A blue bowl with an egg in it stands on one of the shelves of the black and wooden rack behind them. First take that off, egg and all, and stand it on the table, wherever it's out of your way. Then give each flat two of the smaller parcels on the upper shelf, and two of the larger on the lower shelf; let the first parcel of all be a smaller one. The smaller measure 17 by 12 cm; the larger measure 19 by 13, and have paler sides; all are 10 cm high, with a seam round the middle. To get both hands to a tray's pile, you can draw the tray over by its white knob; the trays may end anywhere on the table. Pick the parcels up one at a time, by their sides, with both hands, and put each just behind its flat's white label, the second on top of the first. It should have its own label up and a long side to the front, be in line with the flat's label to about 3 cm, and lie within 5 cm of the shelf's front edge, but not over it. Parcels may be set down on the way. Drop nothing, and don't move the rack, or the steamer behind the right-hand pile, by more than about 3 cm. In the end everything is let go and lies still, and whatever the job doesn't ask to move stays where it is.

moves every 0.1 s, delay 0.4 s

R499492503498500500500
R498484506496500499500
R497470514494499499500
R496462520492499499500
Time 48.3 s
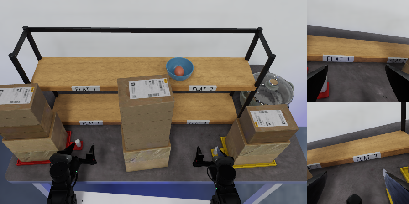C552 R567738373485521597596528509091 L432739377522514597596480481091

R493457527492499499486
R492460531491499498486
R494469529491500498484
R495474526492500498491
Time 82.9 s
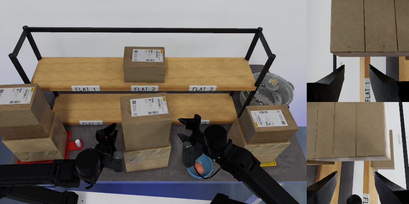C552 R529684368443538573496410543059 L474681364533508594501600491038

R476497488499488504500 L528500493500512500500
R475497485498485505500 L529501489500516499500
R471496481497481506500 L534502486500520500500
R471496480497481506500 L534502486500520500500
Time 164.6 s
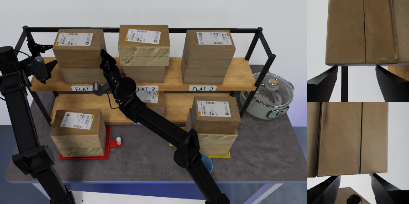C552 R458656431460460583500410457048 L413656431551522583500597475059

R506497501 L492500504500497501500
R505496501 L494500503
R504497501 L496501502
R503497501 L496501503
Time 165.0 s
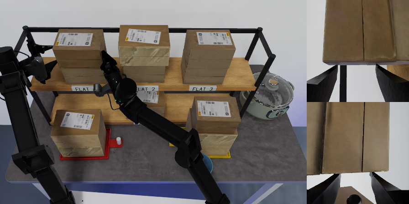C552 R459657431460461583499410457048 L412657431551522583500597475059

R503497500 L496501503
R503497500 L497500502
R503497501 L497500502
R502498501 L497500502
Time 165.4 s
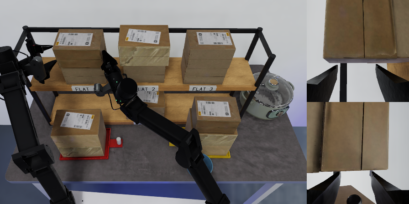C552 R459657431460461583499410457048 L411657431550522584500597474059

L498500502
hold
hold
hold
hold
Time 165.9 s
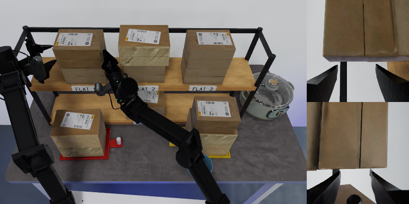C552 R460656431460460583500410457048 L410657432549522584500597474059

hold
R501506496496500500500 L498506496500501501500
R503511492493500500500 L496512492498501501500
R504519485489499500500 L494520486496501501500
R505523480486498500500 L493525481495502501500
R502528478485498500500 L492528478495502501500
R500530477485498500500 L493529478495502501500
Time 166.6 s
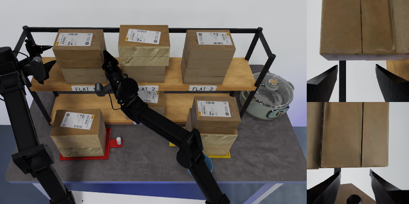C552 R461658430461463584500409460048 L409659431548523584499597474059

R497532478485498500505 L494529478495502501492
R496532478485498500505 L494529478496502500492
R497532478486498501500 L494528479496502500491
R496532478487498501500 L494527479497502500495
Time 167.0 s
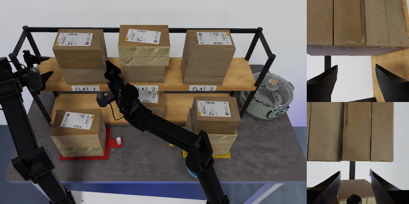C552 R462666423459478588500403476048 L406668425548529583498595468059

R496531478488498501500 L495527479497502499493
R496531477488498501500 L495527479497502499495
R497530477488498501500 L496526479497501499493
R497530477488498501500 L496526479497501499495
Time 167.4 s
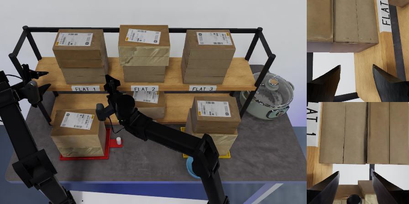C552 R461679414457495590499400494052 L402679417548535581496593462049

R498530476488498501506 L497526479498501499492
R498531476488498501506 L497526479498501499495
R498531476488498501505 L497525479498500499493
R498530476488498501500 L497525479498500499495
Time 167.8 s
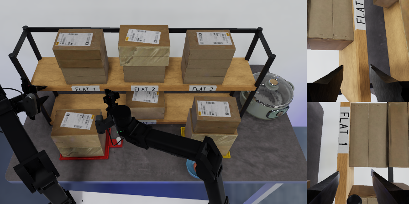C552 R460691405455509589499400509052 L399690409548538579497591458040

R498530476489498502500 L497525480499500498495
R498530475489499502500 L498525480499500498500
R498530475489499501500 L499525480499500498500
R499529475489499501500 L499525480499500498500
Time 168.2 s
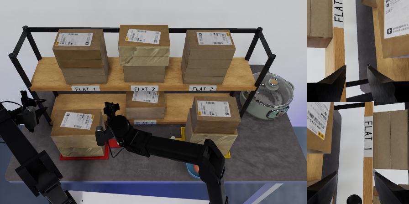C552 R460703396453522585498403524059 L397701402546541578497589455032

R499529475489499501500 L500525480499499498500
R499527477489499501500 L501523481
R499518484493499501500 L502513487
R499515486494499501500 L503510489500500498500
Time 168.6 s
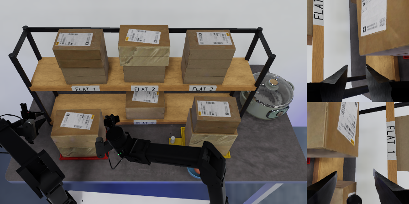C552 R459714387452534581498407538059 L395711394545543578498588453028

R499514486494498501500 L504511490
R499514486494498501500 L504512489499499497500
R499512488495498501500 L504509491
R498507492496499501500 L504505494
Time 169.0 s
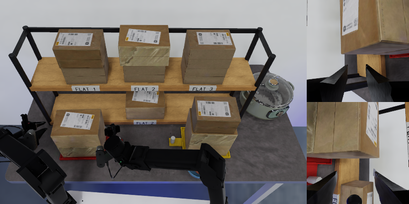C552 R459723380452543577498412548059 L394719388544544578499587451028

R498506492497499501500 L504504495
R498506493497499501500 L504503495
R498507492497498501500 L504503495
R498507493497498500500 L504503495
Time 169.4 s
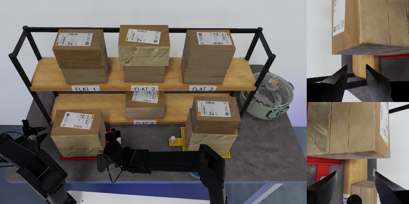C552 R460728376451547574498415553059 L394724385544545578500587450028

R498507492497498500500 L504504495500500497500
R498507493497498500500 L504504495500499497500
R499505494 L503501497500499497500
R499503496 L503499499
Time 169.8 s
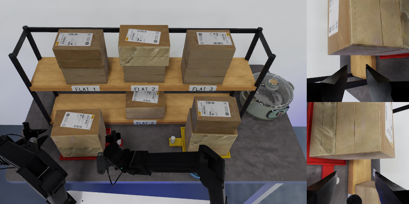C552 R460730374451549572498417555059 L395726383543545578499587450028

R498502497 L503498499
R498501498 L503498499
R498501498 L503498499
R498501498 L503498499
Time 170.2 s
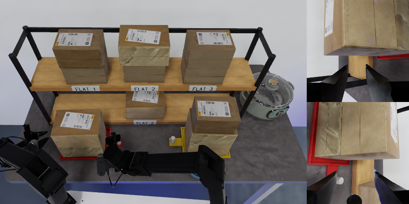C552 R460731373451551571498418557059 L395727382543545578500586450028

R499501498 L502498499
L501499500
hold
hold
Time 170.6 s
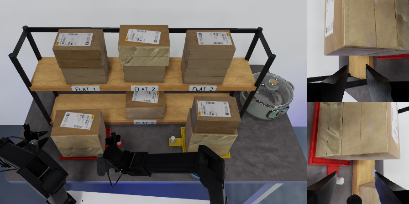C552 R460732372451551570498418557059 L395727382543545578501587450028

hold
R497499506 L502500500
R494499513 L504500500
R490499521500501500500 L506500501
R489499526 L506500501500501500500
R490499524 L506500501
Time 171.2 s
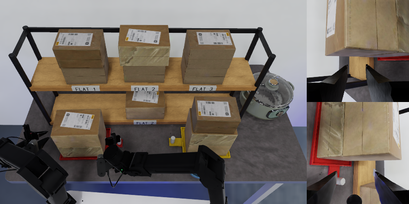C552 R459732372450551570497419558059 L396727382544544578502587450028

R492500521 L505500501
R486499508500497501500 L510498500501501499500
R480499497499495502500 L515497500501501497500
R476496489498491505500 L516494500502502494500
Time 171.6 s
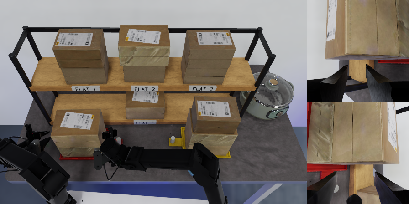C552 R455731380450551570499419558059 L398727382545544578502587450028

R474493484497489508500 L515493500502502492500
R470491479496486510500 L518491500502503489500
R470491478496485510500 L518490500503503489500
R470486479496486510500 L517486500504504489500
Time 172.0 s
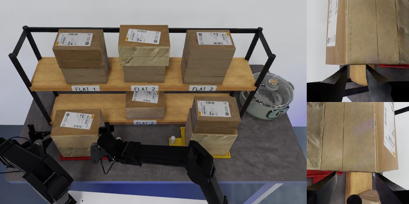C552 R452731384450551570499419558059 L400726382545543578502587451028

R470480480497486511500 L517481500505504490500
R470474480497486511500 L517475500505503490500
R470469479497486511500 L517470500505503489500
R471472478497486511500 L517475501504503489500
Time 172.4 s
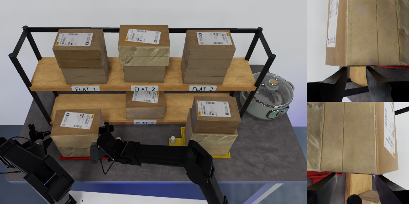C552 R451731384450551570499419558059 L401726382545543578503587450028

R471478477497486511500 L517483500504503489500
R471483477497486511500 L516488500504503489500
R471483477497486511500 L516488500504504489500
R470483477497486511500 L516488500504504489500
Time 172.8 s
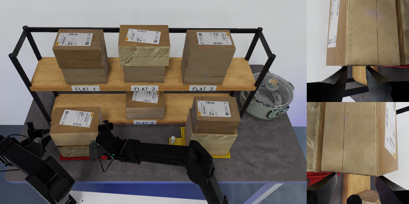C552 R451728384450551570499419558059 L401722382545543578502587451028

R470483477497486511500 L516487500504503490500
R470483477498486511500 L516487500504503490500
R470482478498486511500 L516487501504503490500
R470482478498486511500 L516488501504503490500
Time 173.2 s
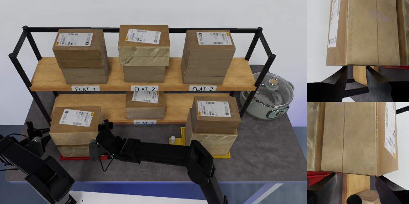C552 R451728384450551570499419559059 L401721382545543578503587451028

R470482478498486511500 L516488501504503490500
R470481485498486511500 L517485509505505489500
R469479493498487511500 L518483517505507489500
R469478502498488510500 L519481526505509488500
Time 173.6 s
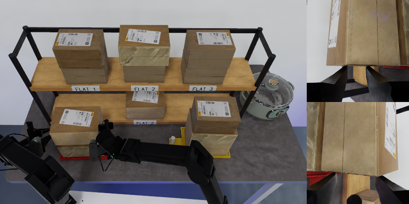C552 R451728384450551570499419559059 L401721382546543578503587451028

R468479506498488510500 L521481530505510488500
R469481507498488510500 L523483531504510488500
R468482507499487510500 L524484531504510489500
R467481507499486511500 L525486530503510489500
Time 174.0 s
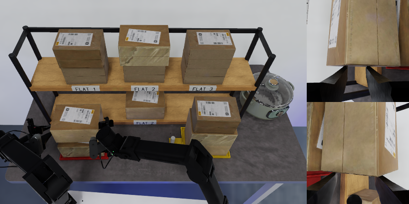C552 R451727388451551571500419559059 L401720386548542577502587451028

R467482507499486511500 L527487530503511490500
R468484507499486510500 L529488529502511490500
R467484507499485510500 L530490529502511491500
R466489507499485510500 L531495527502510491500
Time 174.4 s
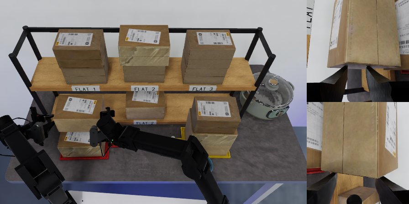C552 R452726400456551573502419558059 L402718399553539575502588453028

R465493506500484510500 L531500525502510492500
R462501500500484511500 L529509519502510492500
R460507494500484511500 L528516513502510492500
R458510491500483511500 L527520510502510492500
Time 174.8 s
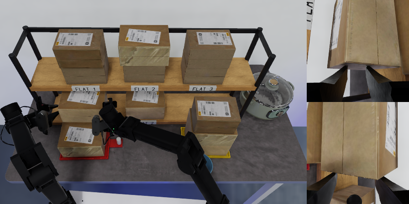C552 R454726412459552575503419558059 L404718412555539574501588453028

R457510492500483512500 L527521511502510492500
R457507496501482513500 L528517515502511492500
R456503500501482513500 L528515519502511493500
R456497499502481513500 L529510517503511493500
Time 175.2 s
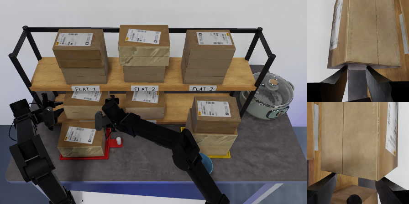C552 R455734421461553575502419558059 L405726420555540574501588452028

R456494494502481512500 L529508513503512493500
R456492486502482512500 L529506505503512492500
R456492480502482512500 L528506499502511492500
R460492479501484511500 L525504498502509494500
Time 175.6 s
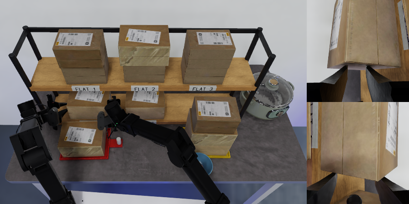C552 R455745429461554575502419559059 L405737428554540574501587451028

R465494480500486509500 L522506498500508496500
R474496484500490506500 L515508499499505498500
R480498488500493504500 L509509500498502500500
R486500490500495502500 L506509500498500501500
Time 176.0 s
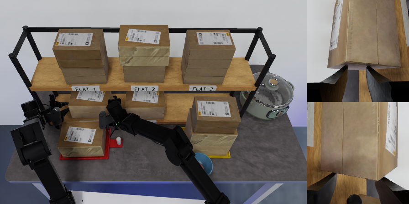C552 R454749432460552575502418558059 L405741431554539575502588453028

R487500491500495501500 L507508499
R492499493500497501500 L505503500500502499500
R496500494 L503502501500502499500
R499501496500498500500 L500502501
